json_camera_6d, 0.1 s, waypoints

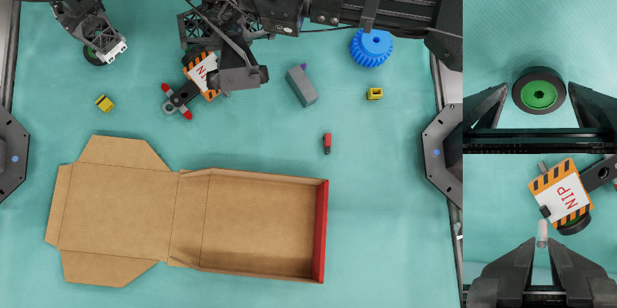R -12 -191 719, -7 11 99, -99 13 -8, 12. L -261 -216 818, 0 20 98, 72 68 -14, 65. Camera 786, 2 -22 -98
{"right": {"position": [-0.012, -0.191, 0.719], "rotation": [0.142, 0.985, -0.098, -0.988, 0.135, -0.080], "gripper": 0.012}, "left": {"position": [-0.261, -0.216, 0.818], "rotation": [0.692, -0.706, 0.149, 0.722, 0.678, -0.137], "gripper": 0.065}}

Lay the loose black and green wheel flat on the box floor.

{"right": {"position": [-0.037, -0.172, 0.716], "rotation": [0.136, 0.985, -0.103, -0.988, 0.127, -0.086], "gripper": 0.000}, "left": {"position": [-0.264, -0.210, 0.820], "rotation": [0.692, -0.705, 0.157, 0.722, 0.678, -0.138], "gripper": 0.066}}
